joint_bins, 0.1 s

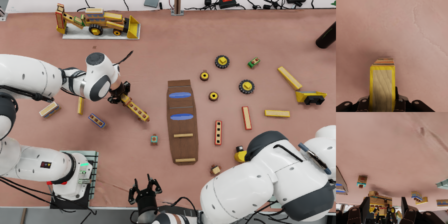R joints 89 45 27 -93 -77 103 -50, -52 166 119, 75 27 -60, -35 94 -2, 56. L joints -6 5 -26 -152 -9 155 -73, 350 288 70, -6 -8 -100, 75 -66 1, 32. Camera -49 27 1057, 31 3 -95, 0 -100 -3

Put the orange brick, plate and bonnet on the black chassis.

128 128 128 128 128 128 128 159 126 126 127 128 128 126 138 0
